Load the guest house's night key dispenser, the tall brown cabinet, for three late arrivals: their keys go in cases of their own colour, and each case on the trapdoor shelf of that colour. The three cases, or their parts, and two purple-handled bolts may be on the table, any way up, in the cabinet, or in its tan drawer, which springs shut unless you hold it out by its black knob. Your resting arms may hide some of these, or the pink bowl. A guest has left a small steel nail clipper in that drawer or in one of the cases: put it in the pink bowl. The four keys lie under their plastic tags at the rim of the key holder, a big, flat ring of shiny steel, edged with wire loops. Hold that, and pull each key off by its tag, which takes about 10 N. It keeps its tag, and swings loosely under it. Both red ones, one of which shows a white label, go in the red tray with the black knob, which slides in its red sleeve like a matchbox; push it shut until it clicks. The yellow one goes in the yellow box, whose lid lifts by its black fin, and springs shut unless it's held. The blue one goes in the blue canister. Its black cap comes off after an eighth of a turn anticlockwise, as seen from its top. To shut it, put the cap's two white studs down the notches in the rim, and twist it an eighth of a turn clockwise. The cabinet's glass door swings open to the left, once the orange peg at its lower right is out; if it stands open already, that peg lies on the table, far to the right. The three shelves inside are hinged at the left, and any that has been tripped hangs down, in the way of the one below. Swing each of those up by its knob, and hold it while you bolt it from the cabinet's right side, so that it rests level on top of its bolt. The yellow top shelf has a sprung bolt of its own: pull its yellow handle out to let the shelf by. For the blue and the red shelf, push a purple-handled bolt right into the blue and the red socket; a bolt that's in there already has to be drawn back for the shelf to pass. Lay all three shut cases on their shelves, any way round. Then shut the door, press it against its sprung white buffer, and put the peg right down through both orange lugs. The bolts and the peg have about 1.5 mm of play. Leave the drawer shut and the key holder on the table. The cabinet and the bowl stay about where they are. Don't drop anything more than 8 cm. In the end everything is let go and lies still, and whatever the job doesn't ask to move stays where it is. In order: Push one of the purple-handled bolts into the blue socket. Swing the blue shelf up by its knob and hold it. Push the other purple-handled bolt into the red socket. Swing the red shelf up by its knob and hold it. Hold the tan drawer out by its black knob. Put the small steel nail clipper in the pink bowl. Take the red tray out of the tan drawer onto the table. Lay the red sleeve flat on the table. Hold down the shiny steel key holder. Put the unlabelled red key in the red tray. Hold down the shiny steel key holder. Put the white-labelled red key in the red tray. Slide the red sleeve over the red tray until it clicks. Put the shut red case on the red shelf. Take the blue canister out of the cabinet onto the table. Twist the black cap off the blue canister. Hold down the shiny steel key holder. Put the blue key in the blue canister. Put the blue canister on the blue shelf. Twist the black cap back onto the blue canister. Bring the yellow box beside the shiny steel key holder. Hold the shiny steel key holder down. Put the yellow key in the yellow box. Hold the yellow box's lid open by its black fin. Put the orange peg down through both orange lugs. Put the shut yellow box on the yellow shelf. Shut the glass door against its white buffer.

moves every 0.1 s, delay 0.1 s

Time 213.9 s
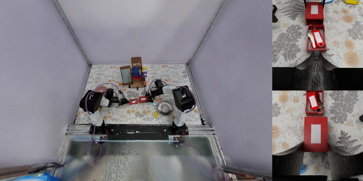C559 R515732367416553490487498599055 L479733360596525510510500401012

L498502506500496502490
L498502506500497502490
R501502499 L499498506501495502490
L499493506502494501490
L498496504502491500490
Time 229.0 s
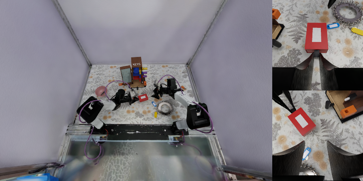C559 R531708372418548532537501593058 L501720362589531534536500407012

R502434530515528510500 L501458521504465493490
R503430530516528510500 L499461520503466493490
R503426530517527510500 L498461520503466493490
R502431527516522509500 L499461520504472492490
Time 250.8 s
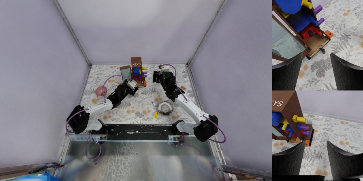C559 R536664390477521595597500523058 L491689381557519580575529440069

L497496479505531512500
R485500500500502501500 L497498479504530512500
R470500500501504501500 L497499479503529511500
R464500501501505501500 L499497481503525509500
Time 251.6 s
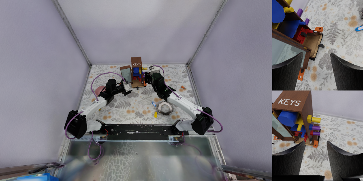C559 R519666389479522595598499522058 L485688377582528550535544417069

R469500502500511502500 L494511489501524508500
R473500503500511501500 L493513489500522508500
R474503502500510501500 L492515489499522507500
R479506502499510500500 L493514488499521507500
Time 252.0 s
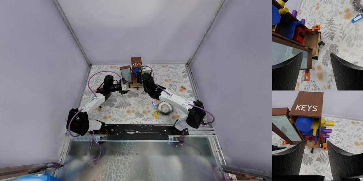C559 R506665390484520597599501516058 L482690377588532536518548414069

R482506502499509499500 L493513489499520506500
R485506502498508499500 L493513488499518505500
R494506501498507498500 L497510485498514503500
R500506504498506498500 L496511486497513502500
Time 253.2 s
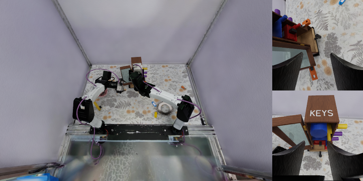C559 R495665394492519598600503508058 L475698381590543512485553417069

R506507504498502497500 L501501485494505498500
R506507503498502497500 L502500485494504497500
R506507503498502497500 L502499487494503497500
R506507503498502497500 L502499488494502497500
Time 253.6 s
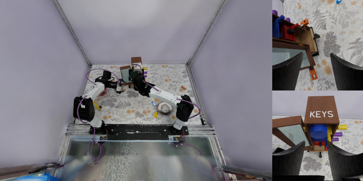C559 R495665394492519598600503508058 L474698380589544509482554418069

R506507503498502497500 L502499488493502497500
R506507503498502497500 L502499488493502497500
R506507503498502497500 L502499488494502497500
R506506503498502497500 L502499488494502497500
R505505502 L502499488494502497500
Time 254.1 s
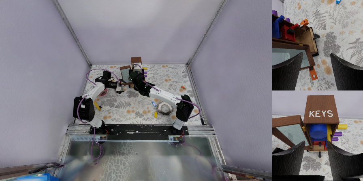C559 R495666395493520598600502507058 L474698380589544509482554418069

R503502501 L502499488494502497500
R502500500 L502499488494502497500
L502499488494502497500
L502499490494502498500
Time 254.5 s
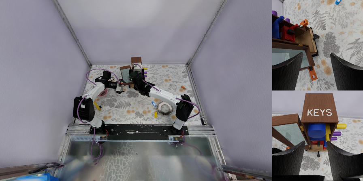C559 R496667395493522597600500507058 L474698379590543508482553417069

L502500492496501498500
L501499495
L501499498
L500499498
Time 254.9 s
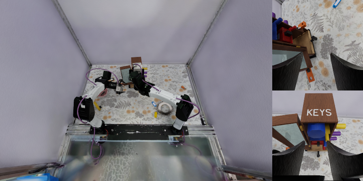C559 R496667395494522597600500506058 L475698377591542505482550416069

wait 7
R500500505
R499499510501500501500
R499499510
R498501511
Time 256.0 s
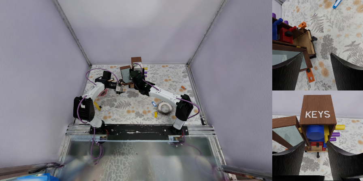C559 R497666396495521598600500505058 L475698377591542505482550416069

R495500509
R494498510501497501500
R493498510501496501500
R493499510501495500500
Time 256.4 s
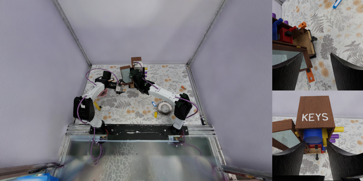C559 R498667399497522598600500503058 L475698377591542505482550416069

R493499510501495500500
R493498509501496500500
R493498506501496500500 L500502499
R493497503501496500500 L500502499
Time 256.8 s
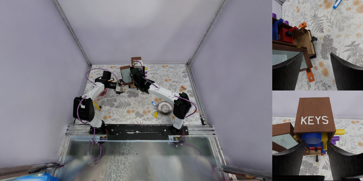C559 R498667402497522598600500503058 L475698377591542505482550416069

R493498501501496500500
R494498501501496500500
R494498501501496500500
R494498501501496500500
R494498500501496500500
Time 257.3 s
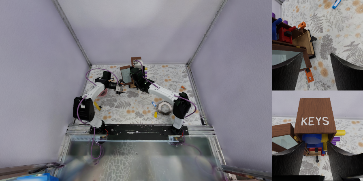C559 R498667402496522597600500504058 L475698377591542505482550415069

R494498500501497500500
R495498500
R495498500
R495498500
R495498500
R495498500
R495498500
R495498500
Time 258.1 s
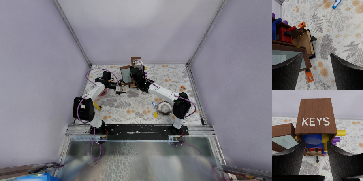C559 R497667403495522597600500505058 L475698377591542505482550415069

R496499500
R497499500
R498499499
R498499499
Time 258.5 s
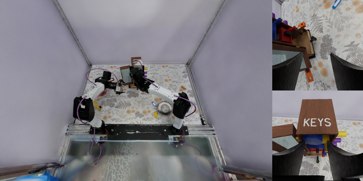C559 R497667403494521598600500506058 L475698377591542505482550415069

hold
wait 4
R499500500500499500460
R499500500500499500460
R500500500500500500460
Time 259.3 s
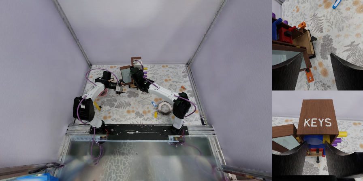C559 R497667403494521598600500506033 L475698377591542505482550415069

R498500499500499501480
R497500499500499501485
R492500498500497503500
R494500497500498502500
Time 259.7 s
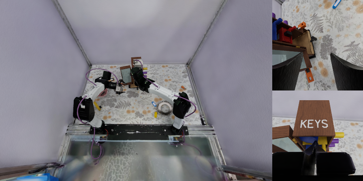C559 R498667404496521598600498505000 L475698377591542505482550415069

R496501498
R497501498
R497501498
R498502498
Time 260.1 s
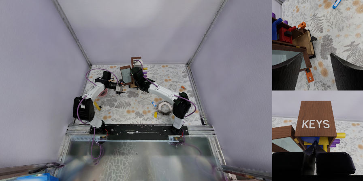C559 R497666404494521598600499506000 L475698377591542505482550415069

R498505490499499500500
R498508481
R499508476498499499500
R503508474
R510500471
R515496468499503501500
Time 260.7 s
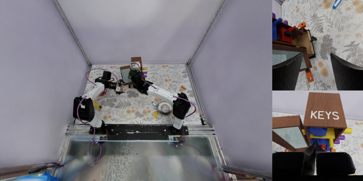C559 R493670399491522597599497510000 L475698377591542505482550415069

R517496464500504502500
R516498463499504501500
R516502464499505500500
R516504465499505499500
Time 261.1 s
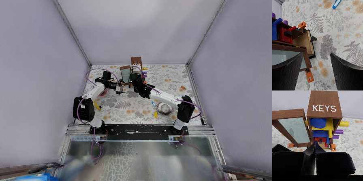C559 R494667390489521597599500511000 L475698377591542505482550415069

R517506465499505499500
R519507465498505499500
R519506461498505499500
R520507457499505499500
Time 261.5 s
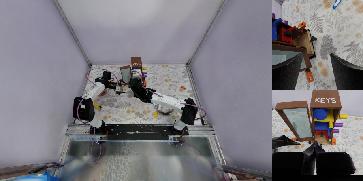C559 R494666380489521597599500512000 L475698377591542505482550415069

R521513464499499500500
R522518474499493502500
R522522486498487503500
R515520492499481506500
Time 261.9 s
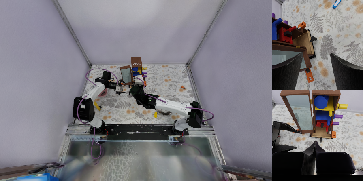C559 R497670369484522596599501517000 L475698377591542505482550415069

R508520494499476507500
R502521493500472507500
R498521492500470507500
R496520490500469507500
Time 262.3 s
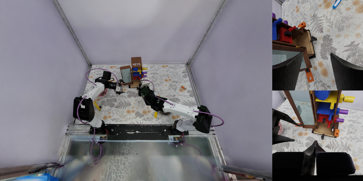C559 R502676368464522591593507535000 L475698377591542505482550415069

R495520490500468507500
R495519490500467507500
R494521492500466507500
R494523492500466507500
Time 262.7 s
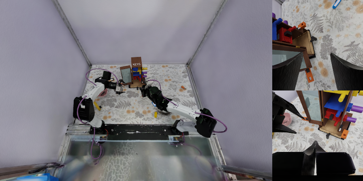C559 R503684370442522578581514556000 L475698377591542505482550415069

R493523492500465507500
R493526492500464507500
R493523493501464507500
R493516494502464508500
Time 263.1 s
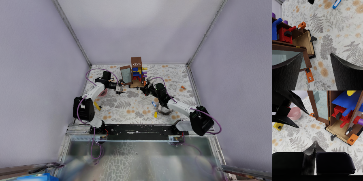C559 R504690373422519560563520575000 L475698377591542505482550415069

R494514492503466508500
R495511491503469507500
R496505491503473506500
R496496491505479506500
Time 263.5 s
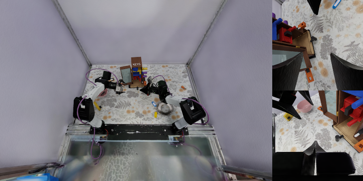C559 R504699375408516537540526588000 L475698377591542505482550415069

R497495492504483505500
R499499493503485504500
R501503496501487503500
R502506497500488502500
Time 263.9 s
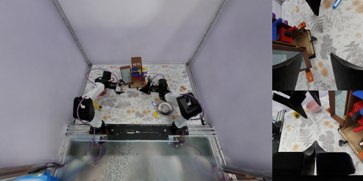C559 R502699374403510523524525594000 L475698377591542505482550415069

R503507497500488502500
R502506496500488502500
R502504496500491502500
R502502495500494501500
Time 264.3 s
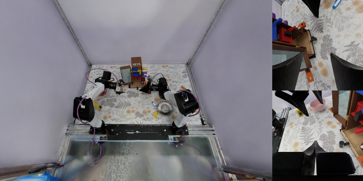C559 R503701375401508513515526595000 L475698377591542505482550415069

R502500494500496501500
R502499496
R502500497
R503501497
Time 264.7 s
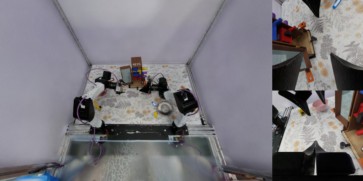C559 R502701375401507510511525596000 L475698377591542505482550415069

R503502497
R503502498
R503502498
R503502498
R503502498
R502502498
R502502498
R501502497
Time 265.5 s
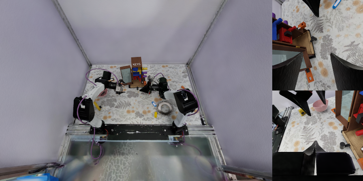C559 R503701375401506510511524596000 L475698377591542505482550415069

R501502498
R501503498
R501502498
R501503498
R501503498
R501502498
R501503498
R501503498
R501503498
R501502498
R501502498
R498499498497507498500
R496496497496515496500
R494490501497522495500
R493484503499527494500
R493477511501529495500
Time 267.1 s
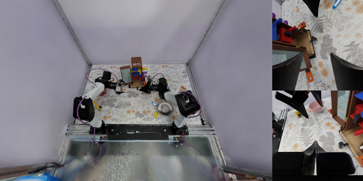C559 R501697375402508520521524595000 L475698377591542505482550415069

R495478518501532495500
R498483520499533495500
R500484521499533494500
R501480521500533495500
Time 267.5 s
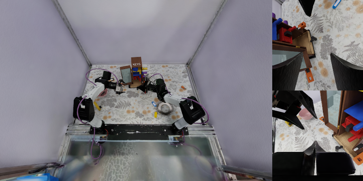C559 R497690377410511542544520588000 L475698377591542505482550415069

R502477521501534495500
R503477520502534495500
R505479520501535495500
R507480520501535495500
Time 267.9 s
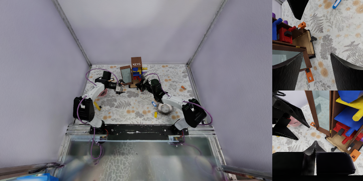C559 R494685381425515564566515574000 L475698377591542505482550415069

R508480519501535495500
R509480518501535495500
R508484518500535494500
R509488517499535494500
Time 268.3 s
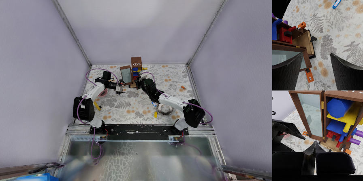C559 R492676385445514582584510554000 L475698377591542505482550415069

R510489516499535494500
R512489514500534494500
R512487513500534494500
R514492513500527495500
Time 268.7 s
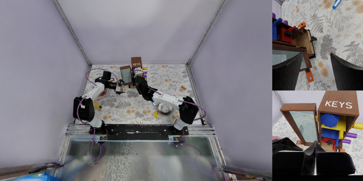C559 R490670390470514594595505530000 L475698377591542505482550415069

R515497512499520496500
R516503509499514497500
R512503507499511497500
R509502508499509498500
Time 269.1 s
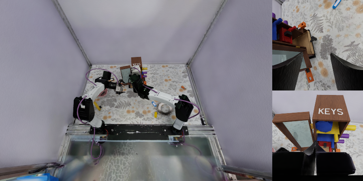C559 R490668394485514598599502515000 L475698377591542505482550415069

R508500510499508499500
R508500510499507499500
R509501507499507499500
R508502503499506499500
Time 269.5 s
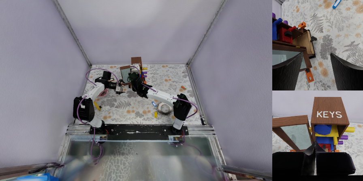C559 R491667396489514598599501511000 L475698377591542505482550415069

R507503501499505499500
R507502500500504499500
R506502500500504499500
R506502500500504500500
R506502500500504500500
R506502500500504500500
R506502500500504500500
R506502500500504500500
R506502500500504499500
R506502500500504500500
R506502500500504500500
R506502500500504500500
R506502500500504500500
R506502500500504500500
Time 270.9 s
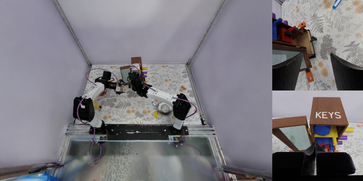C559 R491668397490514599600501510000 L475698377591542505482550415069

R506502500500504500500
R504502500
R502502500
R501502500
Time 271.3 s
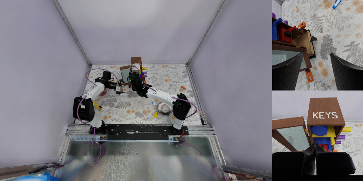C559 R492667397493514599600501507000 L475698377591542505482550415069

R500502500
R500503500
R500502499
R500502499
R500503499
R499503505
R498503511
R498502517
R498500520
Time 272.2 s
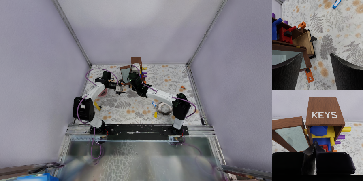C559 R493668398495514599600500505000 L475698377591542505482550415069

R498498516
R498496511500497500500
R499498506500496500500
R501500503500496499500
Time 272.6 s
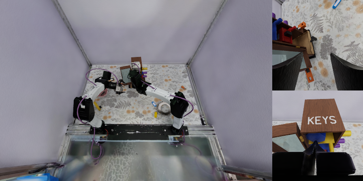C559 R494669403497514599600501503000 L475698377591542505482550415069

R503500503500496499500
R504499502500496499500
R505500502500497499500
R507499501500497499500
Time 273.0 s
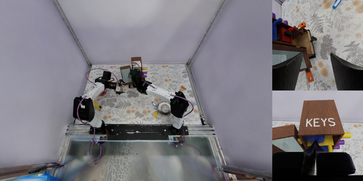C559 R495669405496515599600501504000 L475698377591542505482550415069

R505499499500497499500
R504499498500497499500
R504497498
R504497498
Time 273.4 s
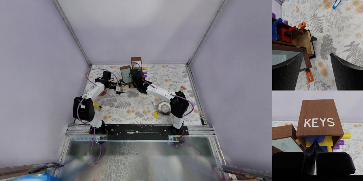C559 R495670405496515599600501504000 L475698377591542505482550415069

R503496493
R502496489
R500496486
R498495487
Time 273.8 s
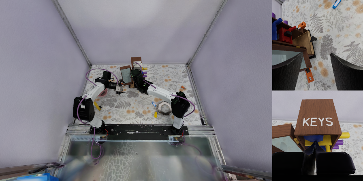C559 R496670405495515599600501505000 L475698377591542505482550415069

R499495487
R499495485
R499495483
R500494483
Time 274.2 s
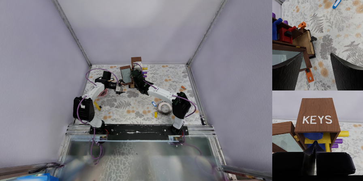C559 R496670403494515599600501506000 L475698377591542505482550415069

R501494486
R501495489
R501497492
R501498493
